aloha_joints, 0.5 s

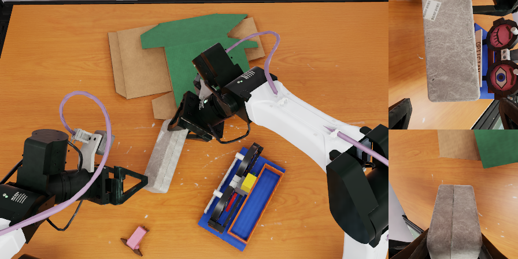R joints 36 114 86 -39 -33 55, 313 41 103, -5 64 -76, -21 -76 -62, 36. L joints -16 54 30 -28 40 -19, 201 134 125, 28 -74 -60, -31 -67 68, 80. Camera -7 -6 850, 40 2 -92, 0 -100 -2
[-0.273, 0.934, 0.529, -0.490, 0.699, -0.333, 0.85, 0.628, 1.984, 1.505, -0.678, -0.581, 0.952, 0.38]

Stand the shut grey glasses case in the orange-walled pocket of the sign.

[-0.455, 0.979, 0.650, -0.786, 0.453, -0.245, 0.76, 0.601, 1.693, 1.379, -0.836, -0.621, 1.011, 0.00]
